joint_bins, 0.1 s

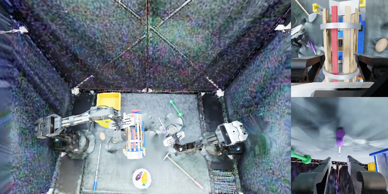R joints 12 3 50 -71 52 131, 91 -149 57, 69 32 -65, -44 90 -2, 27. L joints 13 -11 9 -13 75 101, 47 103 253, -15 -32 -94, -7 95 -31, 59. Camera -225 -6 1236, 45 2 -89, 2 -100 -1

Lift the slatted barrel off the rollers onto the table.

128 128 128 128 128 128 106 128 129 130 128 125 128 236
